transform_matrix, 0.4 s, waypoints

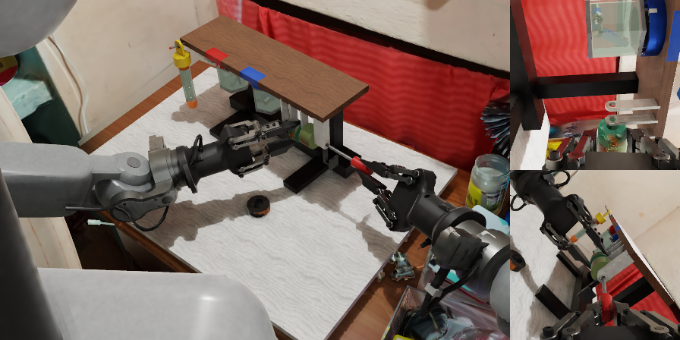R 456 -223 159, 79 59 -16, 46 -40 79, 15. L 537 -119 157, 36 -93 7, -7 5 100, 33. Camera -123 -199 736, 69 16 -70, 12 -99 -12
right matrix: -0.405 0.462 0.789 0.456 0.696 -0.403 0.594 -0.223 0.592 0.790 -0.159 0.159; gripper: 0.015
left matrix: 0.931 -0.072 0.358 0.537 0.362 0.049 -0.931 -0.119 0.050 0.996 0.072 0.157; gripper: 0.033

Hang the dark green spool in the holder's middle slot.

right matrix: -0.405 0.463 0.788 0.456 0.695 -0.404 0.595 -0.223 0.594 0.789 -0.159 0.159; gripper: 0.000
left matrix: 0.931 -0.071 0.357 0.541 0.361 0.054 -0.931 -0.122 0.047 0.996 0.076 0.157; gripper: 0.026
